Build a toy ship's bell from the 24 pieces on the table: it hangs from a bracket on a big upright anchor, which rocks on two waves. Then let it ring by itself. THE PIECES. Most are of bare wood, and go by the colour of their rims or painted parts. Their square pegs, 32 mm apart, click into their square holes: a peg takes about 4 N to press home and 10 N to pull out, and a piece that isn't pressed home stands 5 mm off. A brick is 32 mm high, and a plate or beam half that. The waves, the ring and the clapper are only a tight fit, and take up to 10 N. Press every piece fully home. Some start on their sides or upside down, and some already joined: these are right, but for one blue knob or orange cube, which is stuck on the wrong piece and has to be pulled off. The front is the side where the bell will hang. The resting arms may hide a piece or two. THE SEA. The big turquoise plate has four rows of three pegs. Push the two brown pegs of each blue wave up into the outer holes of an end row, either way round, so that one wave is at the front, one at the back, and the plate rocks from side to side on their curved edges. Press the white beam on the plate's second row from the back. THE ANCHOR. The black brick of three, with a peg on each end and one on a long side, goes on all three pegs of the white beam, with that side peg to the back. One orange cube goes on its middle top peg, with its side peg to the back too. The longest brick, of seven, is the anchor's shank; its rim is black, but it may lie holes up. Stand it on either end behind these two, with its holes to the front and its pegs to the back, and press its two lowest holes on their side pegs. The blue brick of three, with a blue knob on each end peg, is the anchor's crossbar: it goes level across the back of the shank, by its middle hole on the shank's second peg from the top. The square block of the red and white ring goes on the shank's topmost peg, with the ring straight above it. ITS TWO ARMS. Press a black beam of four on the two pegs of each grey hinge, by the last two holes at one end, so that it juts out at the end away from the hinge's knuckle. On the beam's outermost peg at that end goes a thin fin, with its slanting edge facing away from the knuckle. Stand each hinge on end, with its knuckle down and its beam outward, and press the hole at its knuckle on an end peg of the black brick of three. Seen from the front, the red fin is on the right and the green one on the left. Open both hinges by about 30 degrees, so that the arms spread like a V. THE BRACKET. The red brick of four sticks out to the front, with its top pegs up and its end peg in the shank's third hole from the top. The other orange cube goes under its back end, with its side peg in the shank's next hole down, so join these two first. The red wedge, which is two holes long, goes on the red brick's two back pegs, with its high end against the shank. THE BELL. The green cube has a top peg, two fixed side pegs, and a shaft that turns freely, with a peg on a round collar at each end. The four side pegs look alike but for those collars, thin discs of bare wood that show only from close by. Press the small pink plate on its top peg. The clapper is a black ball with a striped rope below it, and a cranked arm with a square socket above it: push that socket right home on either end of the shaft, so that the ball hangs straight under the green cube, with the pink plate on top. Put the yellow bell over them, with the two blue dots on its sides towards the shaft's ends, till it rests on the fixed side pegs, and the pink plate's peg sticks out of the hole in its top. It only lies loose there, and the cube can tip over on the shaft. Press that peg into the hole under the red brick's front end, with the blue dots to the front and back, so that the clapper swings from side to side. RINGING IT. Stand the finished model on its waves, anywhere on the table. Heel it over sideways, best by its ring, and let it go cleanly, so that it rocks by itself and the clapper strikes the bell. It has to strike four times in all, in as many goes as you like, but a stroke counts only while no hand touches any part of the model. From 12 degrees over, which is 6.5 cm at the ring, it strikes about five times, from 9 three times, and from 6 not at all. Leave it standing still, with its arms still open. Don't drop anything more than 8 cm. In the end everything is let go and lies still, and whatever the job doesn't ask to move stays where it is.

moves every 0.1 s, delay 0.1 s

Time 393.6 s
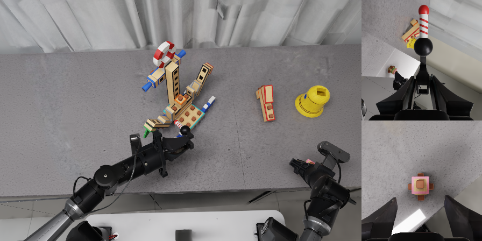C565 R600708303529586541582500442071 L501670314584523550495412548020

R508522511
R507516508
R506513506
R505512506
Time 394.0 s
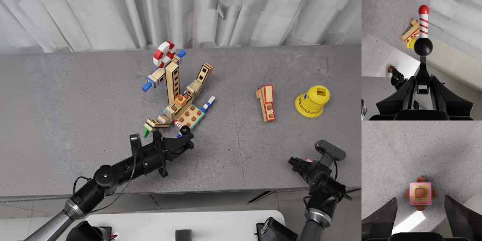C565 R602715306529587541582500442071 L501670314584523550495412548020

R504511505
R504510504
R503507503
R502507503
